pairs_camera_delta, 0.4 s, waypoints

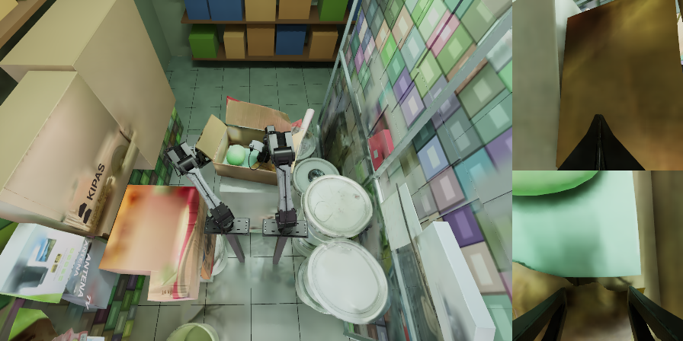R 29 -83 1387, -33 30 90, 30 -87 40, 60. L -257 -74 1368, 85 -22 48, 38 -39 -84, 0. Camera 2060, -2 -50 -87

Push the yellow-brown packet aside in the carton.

R: position x=-2 y=+14 z=+4 rotation rx=-2.7 ry=-0.2 rz=-0.7 | L: position x=+0 y=+2 z=+2 rotation rx=-0.3 ry=+0.0 rz=+0.2
